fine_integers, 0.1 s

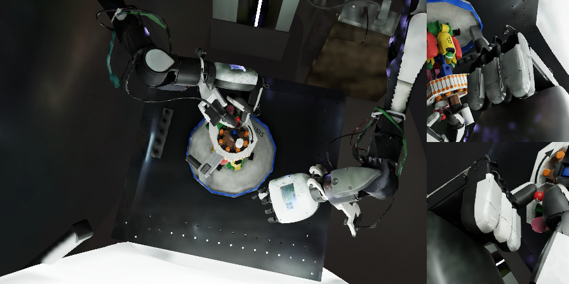R 422 9 191, 43 26 -86, 52 -85 0, 8, tips 20 88 70, 20 55 74, 16 74 8, 35 72 0, 52 73 -14. L 539 153 150, -53 -23 -81, 62 -77 -18, 90, tips 29 -128 71, 26 -12 75, 20 -72 11, 36 -69 -3, 50 -67 -14. Camera 735 22 1182, -25 -5 -97, -22 98 0
42194,936,19135,-27967,-7844,-7552,755,2043,8755,6996,2019,5478,7406,1595,7430,849,3521,7242,-35,5152,7308,-1411,53908,15318,15049,27666,10622,-9493,8956,2924,-12752,7109,2633,-1206,7454,2048,-7179,1141,3564,-6948,-301,5000,-6749,-1449

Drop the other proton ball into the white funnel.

42191,922,18818,-27978,-7816,-7489,0,2042,8774,7001,2020,5470,7409,1595,7430,849,3516,7242,-44,5152,7308,-1412,53899,15332,15044,27669,10624,-9494,9500,2921,-12685,7122,2653,-1282,7453,2052,-7179,1147,3564,-6948,-301,5000,-6749,-1450
